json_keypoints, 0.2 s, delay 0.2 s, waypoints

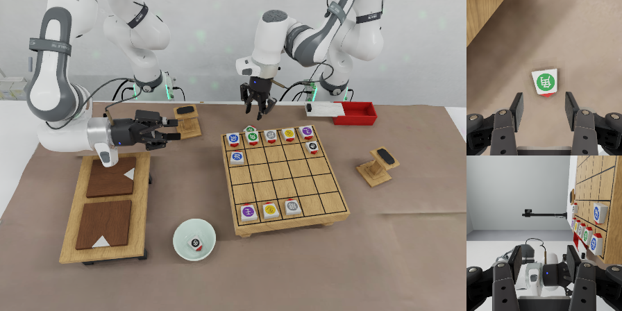R 516 -198 252, -8 100 0, 0 0 -100, 53. L 300 33 93, 15 -11 -98, -64 -76 -1, 48. Camera 1052 -54 873, -59 1 -81, 0 100 2
{"right": {"points": [525.2, -318.1, 251.3, 516.1, -198.6, 287.9, 516.1, -198.4, 215.2]}, "left": {"points": [281.9, 46.2, 210.8, 277.7, 7.2, 92.4, 321.7, 59.3, 93.3]}}

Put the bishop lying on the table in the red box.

{"right": {"points": [525.2, -318.1, 252.4, 516.2, -198.4, 288.1, 516.1, -198.6, 216.0]}, "left": {"points": [282.2, 44.5, 175.5, 281.9, 2.9, 57.8, 321.4, 59.1, 57.9]}}
